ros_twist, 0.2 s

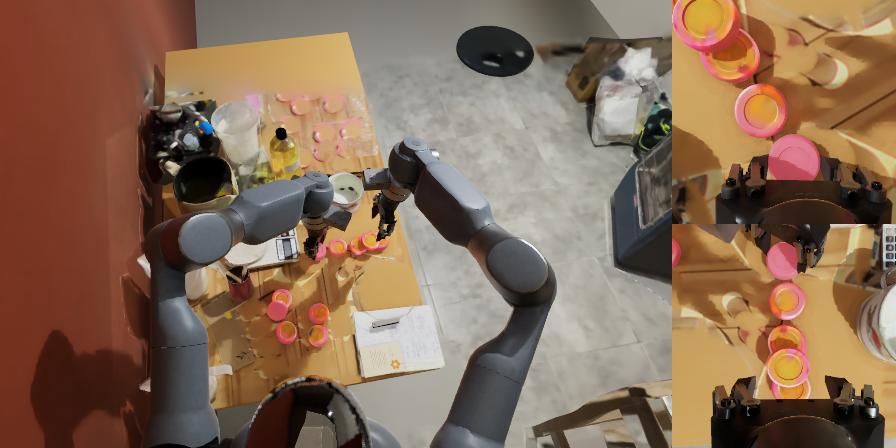R 607 -99 99, -4 17 -98, 98 20 -1, 71. L 567 61 16, 0 0 -100, -95 31 0, 52. Camera 16 -27 1146, 49 3 -87, 7 -100 1

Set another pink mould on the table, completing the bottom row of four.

right_twist: {linear: {x: 0.000, y: 0.000, z: 0.000}, angular: {x: 0.00, y: 0.00, z: 0.00}}
right_gripper: {position: 0.072}
left_twist: {linear: {x: 0.000, y: 0.001, z: 0.002}, angular: {x: 0.00, y: 0.00, z: 0.00}}
left_gripper: {position: 0.068}
